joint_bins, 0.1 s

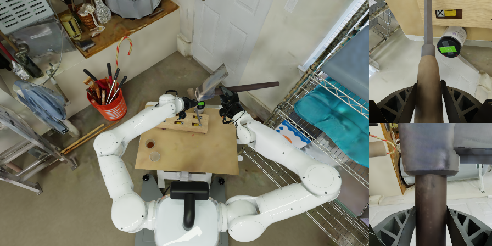R joints 56 -35 -69 -116 29 7 -25, 569 -152 415, 89 46 -4, 8 -7 99, 32. L joints 5 -58 -1 -81 48 -27 -30, 608 -32 235, 55 -53 -65, 29 85 -45, 30. Camera -31 25 1220, 45 -1 -89, 3 -100 2

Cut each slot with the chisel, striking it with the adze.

128 128 128 128 128 128 128 0 127 132 133 119 153 131 145 0
